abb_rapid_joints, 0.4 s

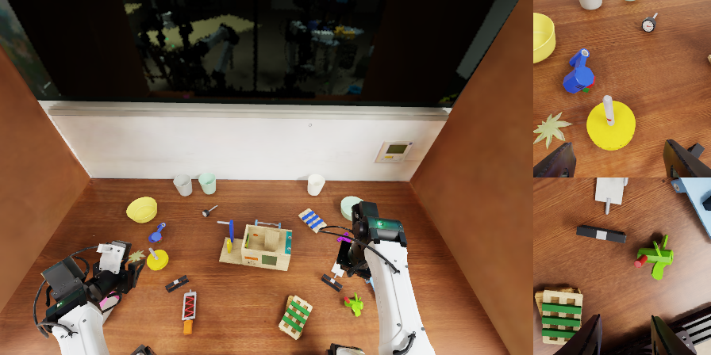R joints -9 75 77 -86 6 16, 217 -299 221, 8 -11 -99, -43 -90 6, 27. L joints 44 56 40 -36 44 42, 256 337 189, 80 -19 -57, -23 -97 1, 52. Camera -57 -32 886, 69 -3 -73, -1 -100 3
T_ROB_R: MoveAbsJ [-8.6,74.9,77.0,-86.1,5.6,16.2], vmax, fine, tool0;
T_ROB_R: g_MoveTo 27.2;
T_ROB_L: MoveAbsJ [44.3,55.5,39.8,-36.4,43.7,42.2], vmax, fine, tool0;
T_ROB_L: g_MoveTo 52.1;

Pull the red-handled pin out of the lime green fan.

T_ROB_R: MoveAbsJ [-8.4,82.4,73.0,-83.1,9.2,29.4], vmax, fine, tool0;
T_ROB_R: g_MoveTo 22.3;
T_ROB_L: MoveAbsJ [51.3,72.6,30.7,-12.1,63.3,53.7], vmax, fine, tool0;
T_ROB_L: g_MoveTo 51.0;
